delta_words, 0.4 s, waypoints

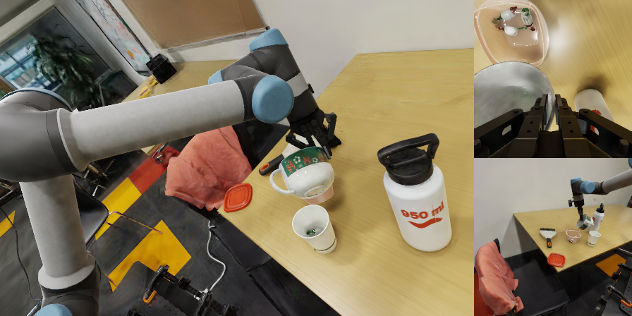R -41 474 512, 3 92 -38, 100 -1 6, 10. Camera 655, -34 56 76, 86 51 0

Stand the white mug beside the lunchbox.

R right 25 up 9 near 13 tipaway 20 cw 18 tipright 4 close 10
